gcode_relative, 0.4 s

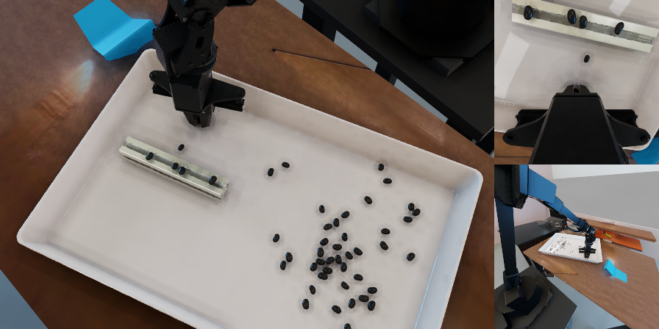R 330 -78 15, 0 0 -100, 56 -83 0, 7. Camera 516 209 533, -31 -35 -89, -74 67 0

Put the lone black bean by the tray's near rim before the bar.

G91 G1 X11.2 Y11.3 Z18.9 A0.2 B0.0 C-2.9 S2.9
